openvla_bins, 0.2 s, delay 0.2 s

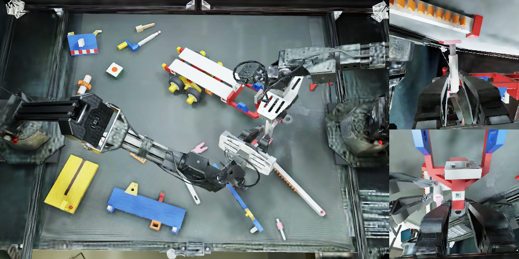R 223 -39 951, 14 44 89, 59 -75 28, 19. L 189 3 966, 61 -51 61, -79 -46 40, 15. Camera 993, 0 -35 -93

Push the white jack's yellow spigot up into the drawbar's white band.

128 128 128 128 128 128 0 127 127 129 135 130 126 0
